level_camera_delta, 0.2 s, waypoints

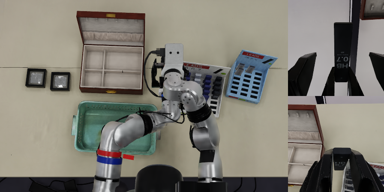R 75 1092 445, -4 56 83, 100 4 2, 19. L 73 1125 435, -3 8 100, -100 -4 -3, 69. Camera 1367, 0 96 28, 100 0 0

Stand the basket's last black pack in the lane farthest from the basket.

R500500500500499500487 L496502475499499500501
